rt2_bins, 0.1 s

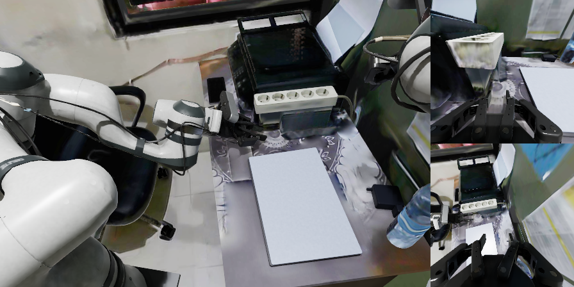R 386 -228 344, 48 3 -88, 5 -100 -1, 62. L 537 19 22, 26 -86 -45, -95 -30 2, 41. Camera -103 -2 704, 64 18 -75, 17 -98 -9

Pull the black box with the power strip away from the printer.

0 134 128 121 128 128 130 119 127 132 128 128 129 128 138
